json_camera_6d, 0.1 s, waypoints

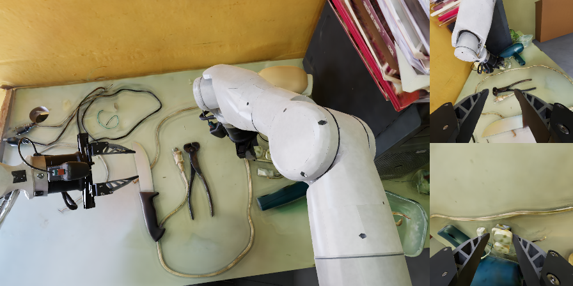R 118 25 826, 41 58 70, 15 -80 58, 44. L -184 48 633, 83 -5 56, 11 99 -8, 50. Camera 799, 0 -40 -91
{"right": {"position": [0.118, 0.025, 0.826], "rotation": [-0.901, 0.131, 0.414, 0.150, -0.801, 0.580], "gripper": 0.044}, "left": {"position": [-0.184, 0.048, 0.633], "rotation": [0.553, -0.127, -0.824, 0.115, 0.990, -0.076], "gripper": 0.050}}

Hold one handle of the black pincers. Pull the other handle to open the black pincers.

{"right": {"position": [0.111, 0.016, 0.809], "rotation": [-0.902, 0.136, 0.409, 0.143, -0.801, 0.582], "gripper": 0.045}, "left": {"position": [-0.184, 0.047, 0.633], "rotation": [0.554, -0.126, -0.823, 0.113, 0.991, -0.075], "gripper": 0.050}}
